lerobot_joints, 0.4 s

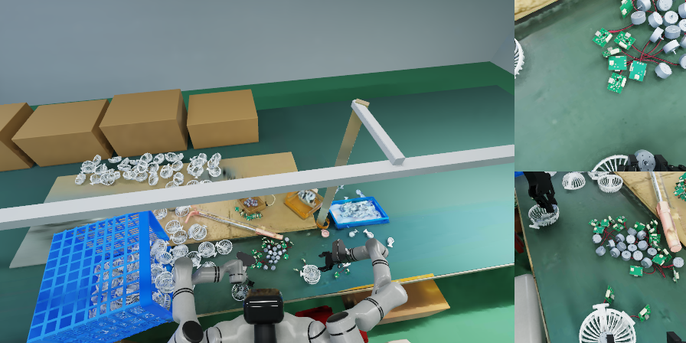R joints 25 76 -103 -43 -77 -79 79, 353 -316 147, 16 56 -82, 96 -28 0, 61. L joints -59 -96 155 94 -52 -66 -63, 292 74 79, 17 -9 -98, -43 -90 1, 23. Camera -86 5 1393, 66 -1 -75, -4 -100 -3
{"right_j1.pos": 25.4, "right_j2.pos": 76.1, "right_j3.pos": -102.8, "right_j4.pos": -43.0, "right_j5.pos": -76.8, "right_j6.pos": -79.2, "right_j7.pos": 79.4, "right_grip.pos": 99, "left_j1.pos": -59.4, "left_j2.pos": -95.8, "left_j3.pos": 154.9, "left_j4.pos": 93.7, "left_j5.pos": -51.7, "left_j6.pos": -66.3, "left_j7.pos": -62.7, "left_grip.pos": 37}

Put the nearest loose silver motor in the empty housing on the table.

{"right_j1.pos": 25.4, "right_j2.pos": 76.1, "right_j3.pos": -102.8, "right_j4.pos": -43.0, "right_j5.pos": -76.8, "right_j6.pos": -79.2, "right_j7.pos": 79.4, "right_grip.pos": 100, "left_j1.pos": -48.8, "left_j2.pos": -92.8, "left_j3.pos": 159.4, "left_j4.pos": 100.3, "left_j5.pos": -41.7, "left_j6.pos": -64.6, "left_j7.pos": -64.8, "left_grip.pos": 0}
